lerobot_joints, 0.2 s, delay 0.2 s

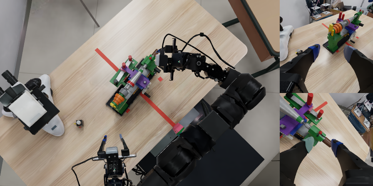R joints 2 27 -13 114 6 23 -46, 332 -115 211, 71 25 -66, 62 -67 41, 37. L joints -6 -89 71 93 -52 -6 -58, 217 240 219, 75 -61 -26, -63 -78 -1, 50. Camera 67 239 1402, 17 -16 -97, -69 -72 0
{"right_j1.pos": 1.6, "right_j2.pos": 26.9, "right_j3.pos": -13.1, "right_j4.pos": 114.4, "right_j5.pos": 5.9, "right_j6.pos": 22.9, "right_j7.pos": -45.8, "right_grip.pos": 37, "left_j1.pos": -5.7, "left_j2.pos": -88.6, "left_j3.pos": 71.1, "left_j4.pos": 92.7, "left_j5.pos": -51.8, "left_j6.pos": -6.1, "left_j7.pos": -58.2, "left_grip.pos": 50}

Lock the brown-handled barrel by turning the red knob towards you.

{"right_j1.pos": 10.2, "right_j2.pos": 16.5, "right_j3.pos": -12.3, "right_j4.pos": 112.5, "right_j5.pos": 9.9, "right_j6.pos": 13.9, "right_j7.pos": -68.0, "right_grip.pos": 38, "left_j1.pos": -5.6, "left_j2.pos": -88.6, "left_j3.pos": 71.1, "left_j4.pos": 92.6, "left_j5.pos": -51.8, "left_j6.pos": -6.2, "left_j7.pos": -58.3, "left_grip.pos": 50}
